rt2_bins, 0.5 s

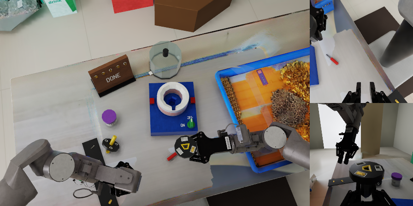R 297 -104 165, 18 98 1, 98 -18 0, 20. L 253 56 160, -30 -56 -77, -84 53 -5, 17. Camera 160 26 985, 34 -11 -93, -31 -95 0

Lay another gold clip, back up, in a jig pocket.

0 138 124 128 128 128 88 255 121 167 91 185 94 106 197
